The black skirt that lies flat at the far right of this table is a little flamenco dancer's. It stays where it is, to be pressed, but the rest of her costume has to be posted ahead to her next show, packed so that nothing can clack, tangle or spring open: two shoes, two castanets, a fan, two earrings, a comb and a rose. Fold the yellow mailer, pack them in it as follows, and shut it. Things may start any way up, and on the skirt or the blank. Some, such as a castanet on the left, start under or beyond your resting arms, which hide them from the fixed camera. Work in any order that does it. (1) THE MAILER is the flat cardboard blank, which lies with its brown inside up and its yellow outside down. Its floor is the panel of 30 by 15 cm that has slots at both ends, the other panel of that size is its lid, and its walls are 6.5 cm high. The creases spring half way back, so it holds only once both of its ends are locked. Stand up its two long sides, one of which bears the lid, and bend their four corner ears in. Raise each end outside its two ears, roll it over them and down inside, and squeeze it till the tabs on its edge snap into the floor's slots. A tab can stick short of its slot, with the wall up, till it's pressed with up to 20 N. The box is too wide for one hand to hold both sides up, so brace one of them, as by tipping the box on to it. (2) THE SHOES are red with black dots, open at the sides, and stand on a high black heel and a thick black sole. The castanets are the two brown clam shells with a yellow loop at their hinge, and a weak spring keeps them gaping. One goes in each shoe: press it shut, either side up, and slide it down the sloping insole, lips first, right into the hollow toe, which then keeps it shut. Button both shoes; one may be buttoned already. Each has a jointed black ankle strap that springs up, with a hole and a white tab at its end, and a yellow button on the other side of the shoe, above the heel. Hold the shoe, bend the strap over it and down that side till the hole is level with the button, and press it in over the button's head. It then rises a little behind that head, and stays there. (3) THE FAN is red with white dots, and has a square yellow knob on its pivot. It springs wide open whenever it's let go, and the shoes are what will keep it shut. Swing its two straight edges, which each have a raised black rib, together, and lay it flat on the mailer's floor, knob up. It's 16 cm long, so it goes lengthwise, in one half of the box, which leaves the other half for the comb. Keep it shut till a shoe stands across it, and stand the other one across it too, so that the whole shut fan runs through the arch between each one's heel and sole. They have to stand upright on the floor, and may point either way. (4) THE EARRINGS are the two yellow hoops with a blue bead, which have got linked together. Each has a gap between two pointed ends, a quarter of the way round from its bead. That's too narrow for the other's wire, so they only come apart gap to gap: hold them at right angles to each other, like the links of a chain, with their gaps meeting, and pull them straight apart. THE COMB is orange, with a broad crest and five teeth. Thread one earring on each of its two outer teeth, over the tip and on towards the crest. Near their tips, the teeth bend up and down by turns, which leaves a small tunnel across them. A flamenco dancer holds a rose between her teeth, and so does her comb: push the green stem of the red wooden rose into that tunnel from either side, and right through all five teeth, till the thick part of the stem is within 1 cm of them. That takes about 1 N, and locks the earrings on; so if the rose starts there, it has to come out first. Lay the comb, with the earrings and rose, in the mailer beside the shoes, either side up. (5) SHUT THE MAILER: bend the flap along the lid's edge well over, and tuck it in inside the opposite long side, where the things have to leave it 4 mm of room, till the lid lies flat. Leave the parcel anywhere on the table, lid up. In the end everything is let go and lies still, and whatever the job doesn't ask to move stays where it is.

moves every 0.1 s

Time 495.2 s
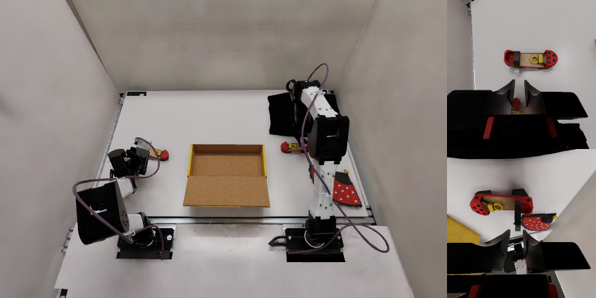C556 R583711395522597486597477494027 L408719385503550587594529480024

R503506502
R502503503
R502500503
R502497503
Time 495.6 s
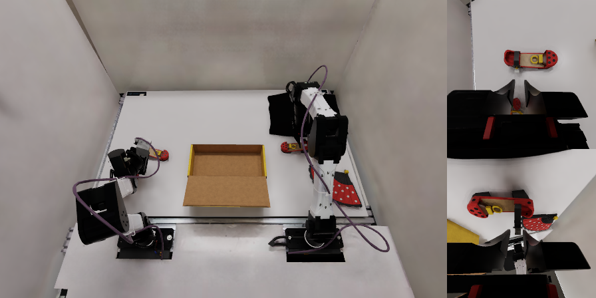C556 R584713395522596484597477494027 L408719385503550587594529480024

R502497504
R502497503
R501497504
R501497503
R501497504
R502497504
R501497504
R502497503
R502497504
R501497503
R501497503
R501497504
R502497504
R501497504
R501497504
R501497503
R501497503
R502497504
R501497504
R501497504
R502497504
R501497504
R501497504
R501497503
R501497503
R501497504
R501497504501500500473
R501497504501500500473
R501497504502500500484
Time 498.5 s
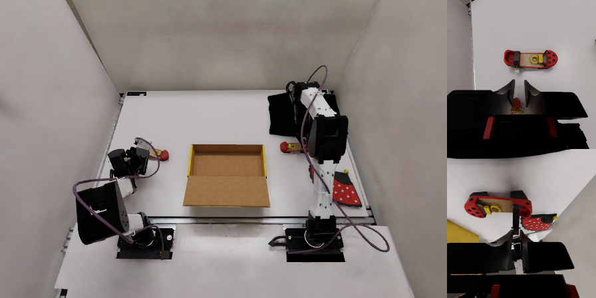C556 R584713395522596483597477495012 L408719385503550587594529480024

R501497504502500501489
R501497504502500501489
R501497504502500501489
R501497504
R501497504
R501497504
R500497504
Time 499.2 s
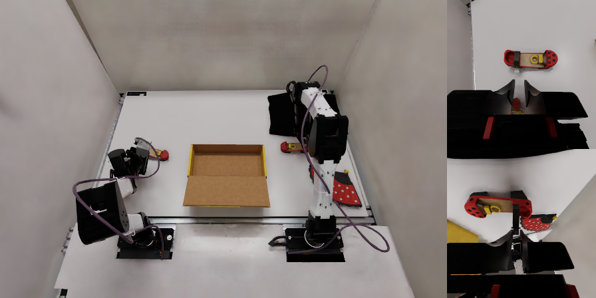C556 R585713395522596484597477495012 L408719385503550587594529480024

R500498503
R498498503
R497499502
R497499502
R497499502
R497499502
R497499502
R497499502
R497499502
R498499502
R498498501
R498498501
R498498501
R499498501
R499498501
R499498501
R499498501
R499498501
R499500500506500499490
R500503500512499499490
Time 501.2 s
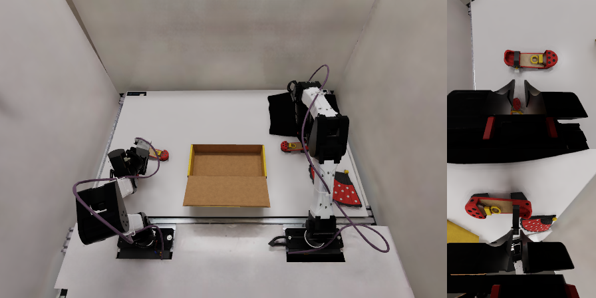C556 R585714395522597485597477494012 L408719385503550587594529480024

R501504498517499498490
R501502502522499498490
R501501508525497498490
R501503510525496497490
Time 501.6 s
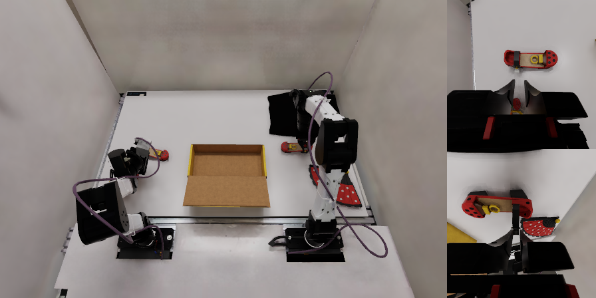C556 R585715392521598497597478491012 L408719385503550587594529480024

R502505511525495496490
R502506512525495496490
R502505512525494496490
R502503513525494496490
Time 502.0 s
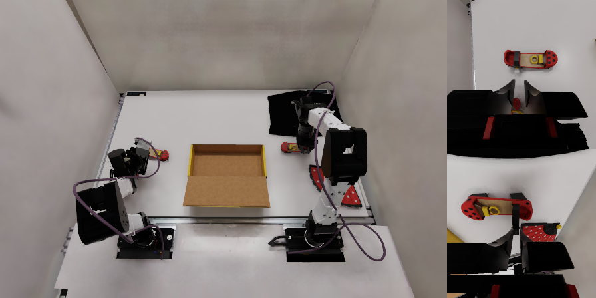C556 R585717390523596517597479491012 L408719385503550587594529480024

R501502514525494496490
R501502514526495496490
R501500515520496497490
R500498515514497497490
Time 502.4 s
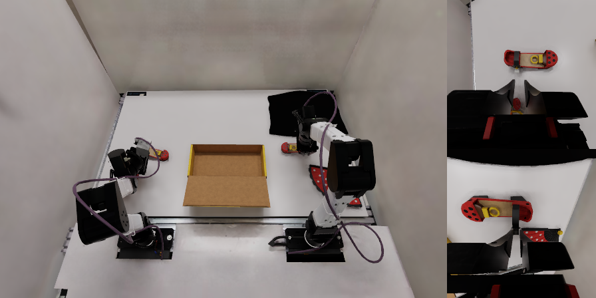C556 R586719390523590537597478492012 L408719385503550587594529480024

R500496516510498498490
R500499511507499498490
R500500506504500498490
R500501503503500498490
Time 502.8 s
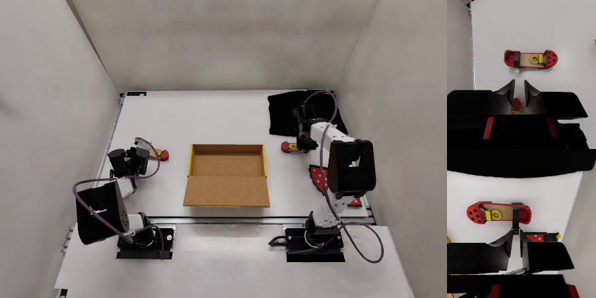C556 R586718393523588542597478491012 L408719385503550587594529480024

R500502501
hold
R500501501
hold
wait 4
